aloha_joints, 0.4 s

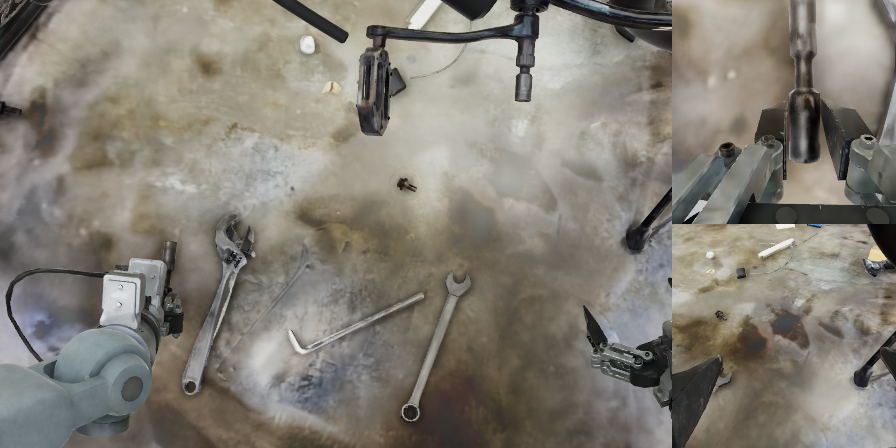R joints -120 53 43 115 29 -3 -10, 299 -314 241, 78 25 -57, 30 -95 0, 101. L joints 45 -37 48 -95 -82 8 -38, 324 238 35, 42 -4 -91, -9 -100 0, 21. Camera 136 9 1332, 21 0 -98, 1 -100 0
[0.794, -0.646, 0.846, -1.652, -1.423, 0.145, -0.672, 0.21, -2.100, 0.923, 0.746, 2.005, 0.513, -0.049, -0.177, 1.00]

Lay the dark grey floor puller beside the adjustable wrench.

[0.799, -0.668, 0.842, -1.609, -1.426, 0.127, -0.660, 0.00, -2.100, 0.923, 0.746, 2.005, 0.513, -0.049, -0.177, 1.00]
